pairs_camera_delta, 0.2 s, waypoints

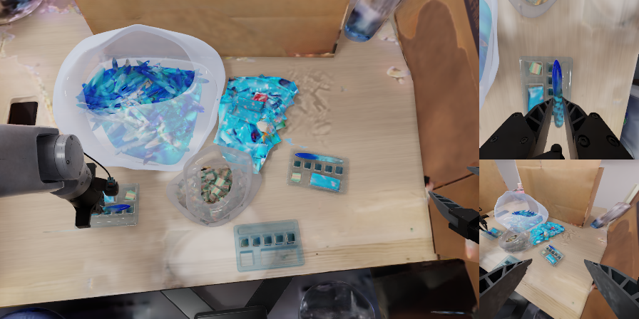R 345 37 552, -39 -40 83, 87 -46 18, 82. L -328 114 804, 0 45 89, 10 89 -44, 14. Camera 848, 0 -41 -91

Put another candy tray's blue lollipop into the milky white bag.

L: position x=+4 y=-31 z=-17 rotation rx=+2.0 ry=-0.4 rz=-1.0 grip=-5
